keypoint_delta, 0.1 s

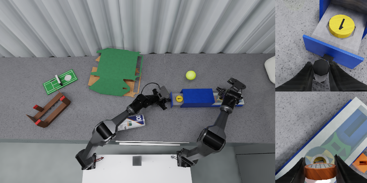R 555 956 370, 34 88 34, 73 -2 -68, 36. L 186 992 362, 66 67 33, 44 0 -90, 20. Camera 1056, 0 92 38, 100 0 0

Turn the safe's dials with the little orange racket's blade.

R498496506553497459495497502 L501501500490502516507502481
